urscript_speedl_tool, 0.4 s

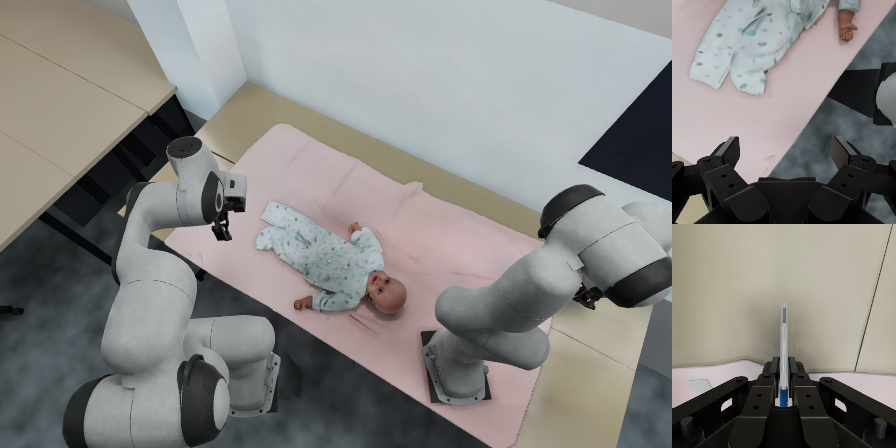R 733 1168 340, 0 100 0, -41 0 -91, 8. L -312 932 482, 1 100 -1, 6 -1 -100, 85. Camera 1244, -2 89 46, 100 2 0

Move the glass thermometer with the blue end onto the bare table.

speedl(in_tool([0.095, 0.022, 0.046, 0.00, 0.00, 0.00]), a=5) # right
rq_move(254) # right
speedl(in_tool([0.000, 0.000, 0.000, 0.00, 0.00, 0.00]), a=5) # left
rq_move(0) # left
